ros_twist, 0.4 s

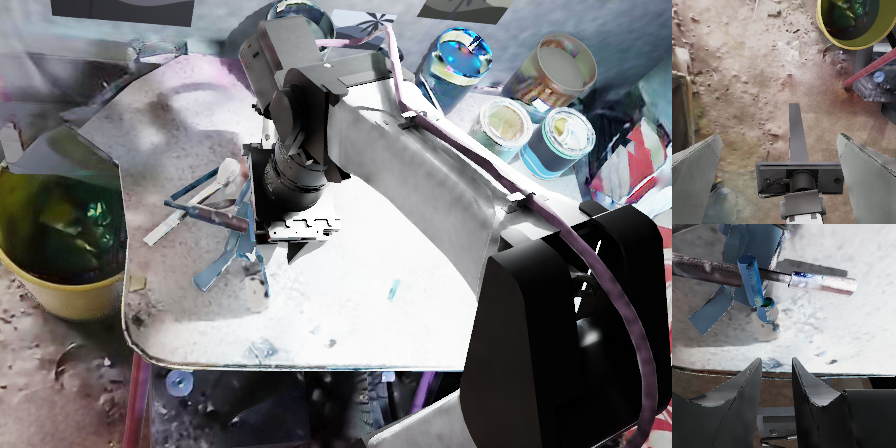R 241 -152 69, 6 -2 -100, 1 -100 2, 22. L 277 272 315, 46 1 -89, 0 -100 -1, 87. Camera -3 7 711, 37 -31 -88, -12 -95 28

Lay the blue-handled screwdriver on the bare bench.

right_twist: {linear: {x: -0.020, y: -0.002, z: -0.030}, angular: {x: 0.03, y: -0.03, z: 0.22}}
right_gripper: {position: 0.022}
left_twist: {linear: {x: 0.000, y: 0.000, z: 0.000}, angular: {x: 0.00, y: 0.00, z: 0.00}}
left_gripper: {position: 0.087}
